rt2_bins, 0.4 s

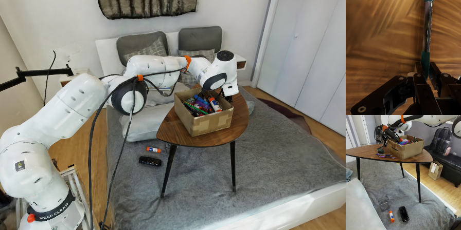R 905 3 18, 48 17 -86, 85 15 50, 10. Camera 138 -533 552, 47 66 -58, 81 -58 -1

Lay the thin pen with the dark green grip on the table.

0 128 128 128 128 128 128 254
